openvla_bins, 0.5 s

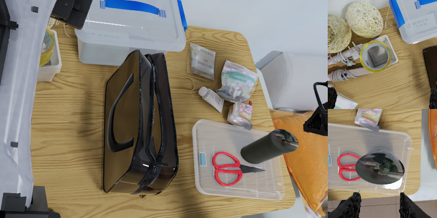R 339 42 724, -40 25 88, 92 10 38, 40. L -181 -165 477, -28 -7 96, 90 33 29, 94. Camera 718, 39 -40 -83

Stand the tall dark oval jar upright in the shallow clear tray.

127 128 128 128 128 128 110 128 128 128 128 128 128 255
